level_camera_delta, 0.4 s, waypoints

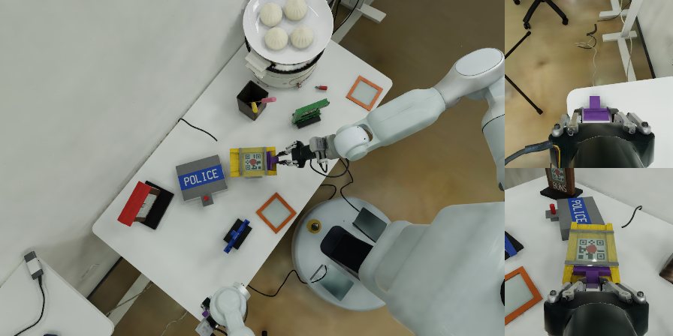R 85 1075 213, -69 72 -3, -5 0 100, 21. L -148 1116 -315, -30 90 -31, -71 1 70, 41. Camera 1176, 0 99 17, 100 0 0

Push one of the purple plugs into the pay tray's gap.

R489500499500500501479 L500500500500500500501
